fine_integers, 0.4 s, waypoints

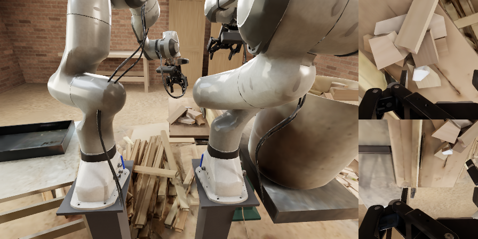R 348 -274 463, 49 2 -87, -3 100 1, 87. L 515 -90 229, -5 -16 -99, 67 73 -16, 87. Camera -534 -7 599, 88 -8 -46, -7 -100 4
34759,-27421,46292,-312,26340,269,8730,51526,-9048,22906,11253,29139,-2664,8696

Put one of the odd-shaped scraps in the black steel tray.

34759,-27421,46292,-312,26340,269,8732,54268,-14782,19614,13195,29205,-2608,8760
